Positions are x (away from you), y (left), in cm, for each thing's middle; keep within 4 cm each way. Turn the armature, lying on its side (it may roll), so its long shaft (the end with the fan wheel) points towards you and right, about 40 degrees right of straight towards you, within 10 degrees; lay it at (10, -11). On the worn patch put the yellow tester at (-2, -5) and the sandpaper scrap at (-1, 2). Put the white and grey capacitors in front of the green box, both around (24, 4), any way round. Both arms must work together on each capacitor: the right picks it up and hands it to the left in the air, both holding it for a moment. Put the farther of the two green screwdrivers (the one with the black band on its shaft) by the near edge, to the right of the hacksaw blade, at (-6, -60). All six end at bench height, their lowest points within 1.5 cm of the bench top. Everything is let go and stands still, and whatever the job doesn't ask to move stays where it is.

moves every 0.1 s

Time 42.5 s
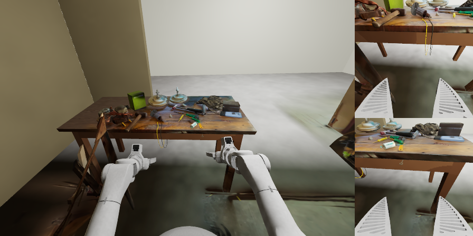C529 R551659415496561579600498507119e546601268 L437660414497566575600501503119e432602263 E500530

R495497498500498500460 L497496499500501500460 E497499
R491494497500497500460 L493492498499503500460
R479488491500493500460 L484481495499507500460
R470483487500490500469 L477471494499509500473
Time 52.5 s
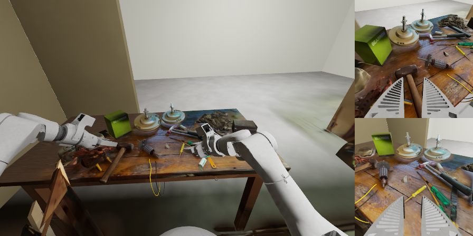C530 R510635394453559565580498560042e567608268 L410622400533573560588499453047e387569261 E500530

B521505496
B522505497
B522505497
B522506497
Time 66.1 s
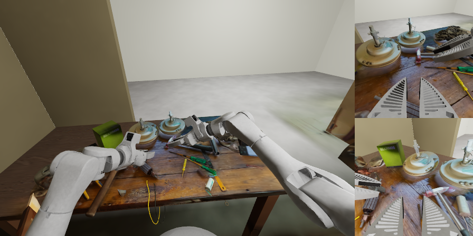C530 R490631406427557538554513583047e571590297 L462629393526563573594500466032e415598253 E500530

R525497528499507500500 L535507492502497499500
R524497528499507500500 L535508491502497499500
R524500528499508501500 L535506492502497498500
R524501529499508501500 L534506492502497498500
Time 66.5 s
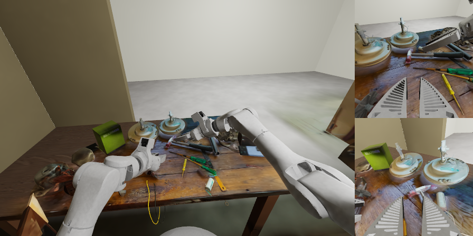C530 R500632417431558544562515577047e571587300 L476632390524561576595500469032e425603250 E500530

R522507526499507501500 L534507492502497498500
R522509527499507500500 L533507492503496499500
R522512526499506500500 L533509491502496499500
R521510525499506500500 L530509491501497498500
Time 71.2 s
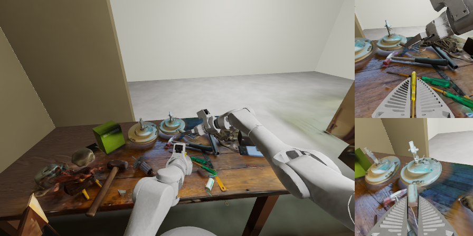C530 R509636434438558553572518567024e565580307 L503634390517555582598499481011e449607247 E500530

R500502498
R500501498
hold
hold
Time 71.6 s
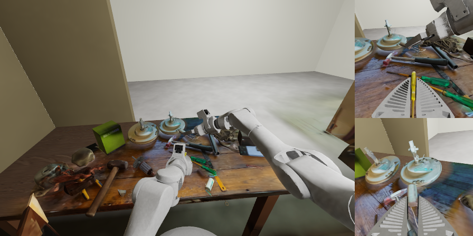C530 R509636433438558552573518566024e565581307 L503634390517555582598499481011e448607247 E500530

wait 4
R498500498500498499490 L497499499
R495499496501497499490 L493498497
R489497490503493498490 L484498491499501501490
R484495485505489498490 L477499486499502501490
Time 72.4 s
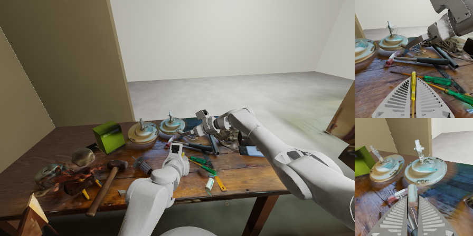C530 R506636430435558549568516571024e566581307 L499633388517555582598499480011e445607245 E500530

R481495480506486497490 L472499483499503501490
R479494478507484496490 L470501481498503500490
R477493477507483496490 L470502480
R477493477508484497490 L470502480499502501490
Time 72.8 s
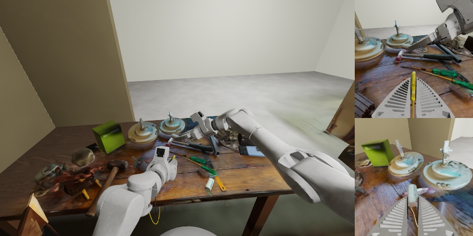C530 R497634421427557539552508585024e570582305 L487632382520556581597499477011e436605237 E500530

R477490478508484497490 L471503480499503501490
R477493476508483496490 L470503480498503501490
R477492477508483496490 L471503480498503501490
R477490478508483497490 L471503480499503500490
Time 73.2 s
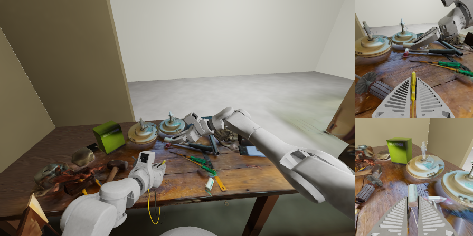C530 R488632411422556527531497595024e571582305 L475632374522557579596499473011e426601228 E500530

R476491478508483497490 L471503480499503500490
R477492478508483496490 L471503480498503501490
R477492477508483496490 L472503480498503501490
R476491477508483496490 L471502481
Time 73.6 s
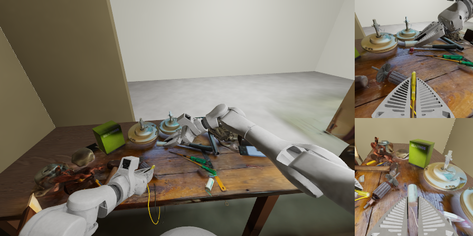C530 R479629402420558514508487599024e570580307 L462632367524558578595500470011e418595218 E500530

R476492477507483496490 L472503480499502500490
R475491477507483497490 L472503480499503500490
R480492483506487498490e501488510 L479513484
R486495488505490498490e504489509 L485523488
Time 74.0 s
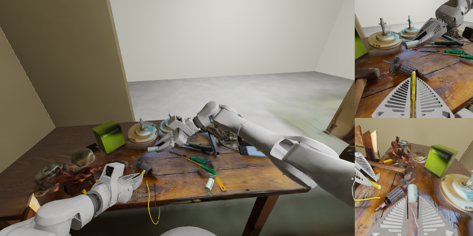C530 R470627392420560502487480597024e569577310 L453634361527558577594499467011e413588209 E500530

R497494499504496498490 L491529492
R500495502 L494530496
L498525498
L497519499
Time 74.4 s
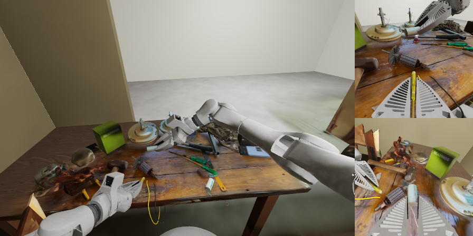C530 R469626392420560502485477596024e570576311 L452643360527558577594499467011e413587206 E500530

L498510499499500500520
Re507494504 L498505499499500500520
Re508493504 L497497497500500500518
R502497504 L496491494502500499500
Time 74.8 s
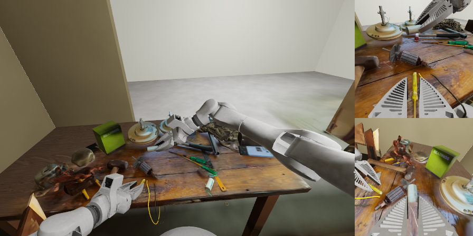C530 R470626393421561502485477596024e571575312 L451644359527558577594499467029e412586206 E500530

L498483495503503499521
R499501498 L499480497503506500521
R499501498 L501481508502512503512
R499501499 L503485517501516505500
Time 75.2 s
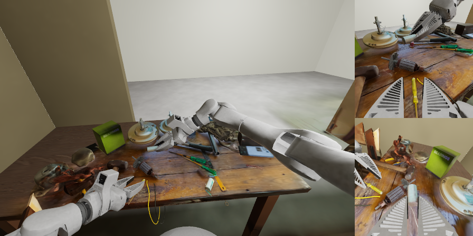C530 R469626392421561502485477596024e572574312 L452636360536556575590502456049e407582207 E500530

Re506494503 L500486524501517506500
Re507493504 L499485526501518506500
R503498504 L499484527501518507500
L498482529501517507500
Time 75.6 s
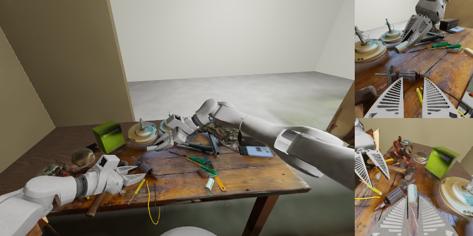C530 R469626393421561502485477596024e573573313 L454632368549560564575508435049e394577225 E500530

L499482528501517507500
L498481529502518507500
L497481530502518506500
L496479531502517506500
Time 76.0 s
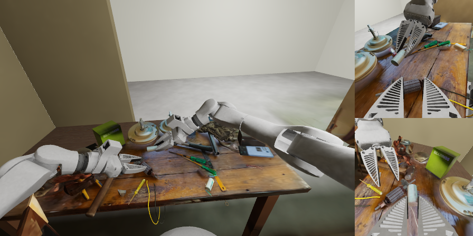C530 R469626392421561502485477596024e573573313 L457627375559564549554513417049e386569245 E500530

L495477532502516507500
Re505495502 L494477531503515506500
Re505495503 L492480526504509504500
R502498503 L494482523503507503500
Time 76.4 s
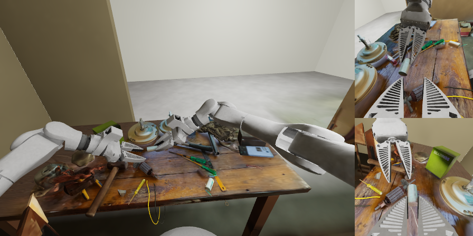C530 R469626393421561502485477596024e574572313 L458622382563567538537517409049e384562262 E500530

L498488517501508503500e499480529
L496486519502507503500e499477527
L493484518503505503500
L496487514502504502500
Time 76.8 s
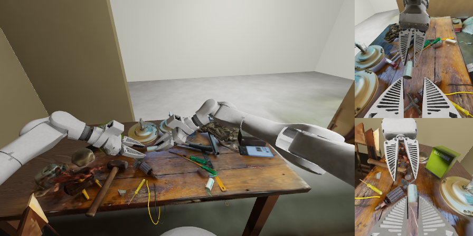C530 R469626392421561502485477596024e574572313 L458620386564570532527519405049e384556271 E500530

L498492509
L499493508501502501500e499486511
L499496507500503501500e499484512
L494490512502502501500
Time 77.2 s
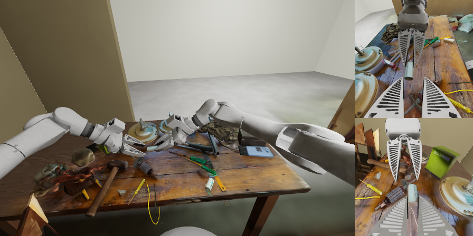C530 R469626392421561502485477596024e575571313 L458619388564571529522519404049e385552275 E500530

Re504495502 L497489511502503501500
Re504495502 L499494507
R502497503 L499495507e500490507
L499498504e499490504
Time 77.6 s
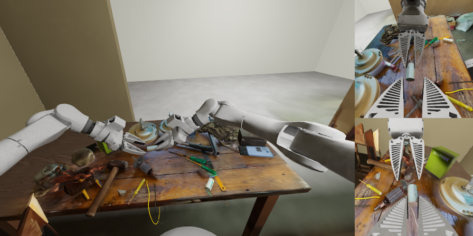C530 R469625393420561502485477596024e575570314 L458618389565571527519519404049e385550278 E500530

R500502498 L496495506
R500502498 L498496504
R499501498 L499498503
hold
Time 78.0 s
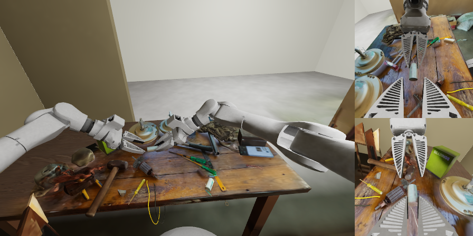C530 R469626392421561502485477596024e576570314 L458617390565571528520520404049e385549278 E500530

hold
hold
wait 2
L504503501500502501500
L508507503500504502500
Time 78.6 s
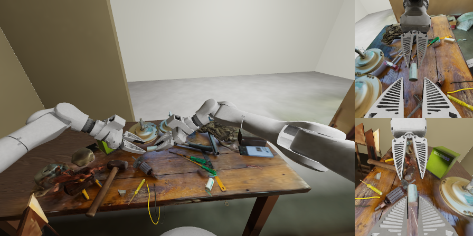C530 R469626392421561502485477596024e576570314 L459618390564572527518520404049e385549279 E500530

L510508505500505502500
L510506505500504501500e505495514
L508504504e503491511
L504499507
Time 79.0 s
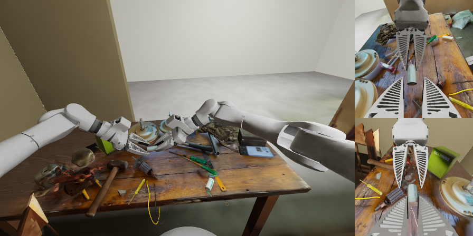C530 R469626392421561502485477596024e576570314 L462622391565573523514519403049e388549284 E500530

L502499505501501500500
L503502502
L503504501e501493505
L503505501e500491504
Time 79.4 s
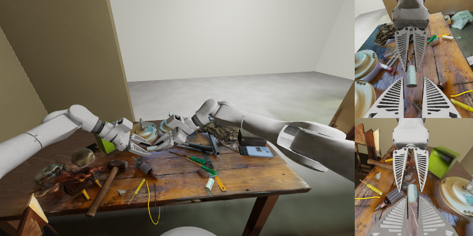C530 R469626392421561502485477596024e576570314 L464624391565573522512519403049e388548286 E500530

L501499505
L501499504
L502501501500500500460
L501501500500500501460
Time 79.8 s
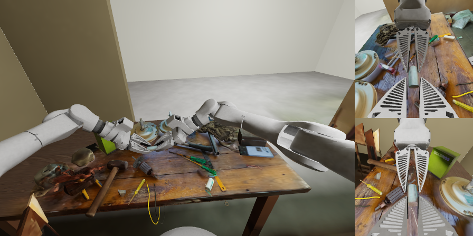C530 R469626392421561502485477596024e576570314 L465623392565572523513520403028e388547287 E500530

L500500500500500501470
L500500500500500500477
L500500500500500500477
L499501500500500500477
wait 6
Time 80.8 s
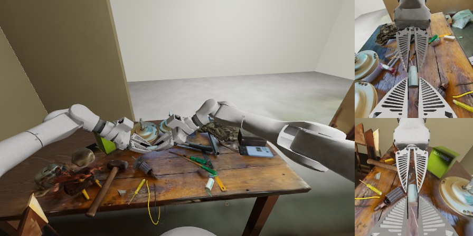C530 R469626393421561502485477596024e576570314 L465623392565572523513520403025e388547287 E500530

R501500500500499500521
R501500500500499500521
R507494500500500500520
R514488501
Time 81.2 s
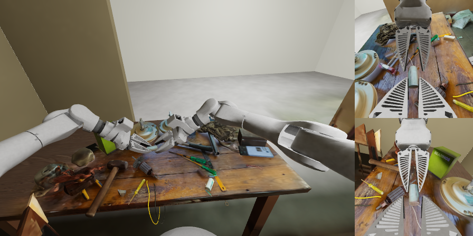C530 R470625392421561501484477596043e577570314 L464624392565572523513520403025e388547287 E500530

R525481501
R531477501
R522485502
R510495503
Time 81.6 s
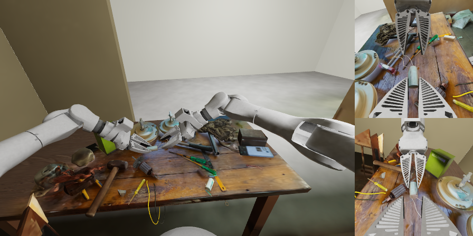C530 R479619392421561502484477596044e584568313 L464624392565572523513520403025e388547287 E500530

R502499502
R501499501
R501499501
R501499502
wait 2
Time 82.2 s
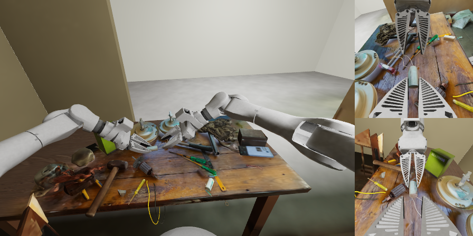C530 R479619392421561502485477596044e584568313 L464624392565572523513520403025e388547287 E500530

hold
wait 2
R503501498500498499500 L489502504499494499490
R506502496501497498500 L477504509498488498490
R513506491502494495500 L469506509497484497490
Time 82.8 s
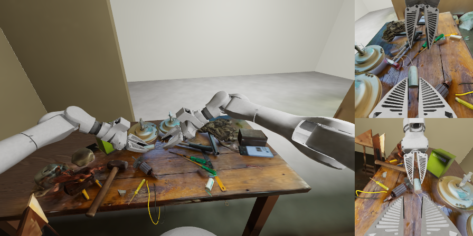C530 R481619391422562499482478596044e584567314 L458624396563571530524518405025e387546284 E500530

R521511487503491492500 L467507509497483497490
R527511485504489491500 L467509508496483497490
R530512485505488490500e512483505 L467509507496483497490
R531512484505487489500e513480505 L468508508496483497490
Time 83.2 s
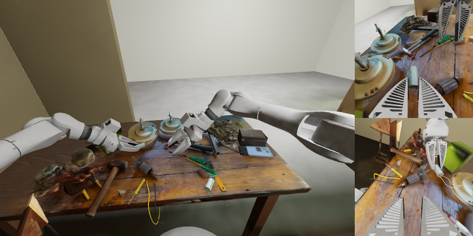C530 R491624384431572491464477590044e587563315 L444626401558570542547513413025e384545278 E500530

R531506487505487489500 L467509508496483497490
R531507486505487489500 L468508508496483497490
R531511484504487489500 L468508508496483497490
R531511483504487489500e512481503 L469509508496484497490
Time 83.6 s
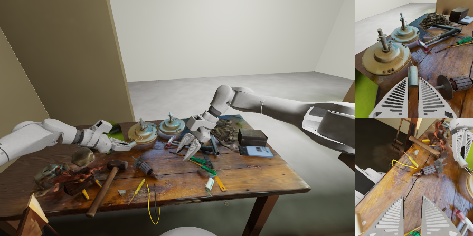C529 R503628377445582483445480581044e591558316 L430628406550570552567507426025e382545274 E500530

R531511483504487489500e513478503 L469511508496484497490
R529503488505487491500 L469515508497484497490e500512494
R529505485505486490500 L470518508497485497490e502515495
R531511483505486489500 L476529503495487497490
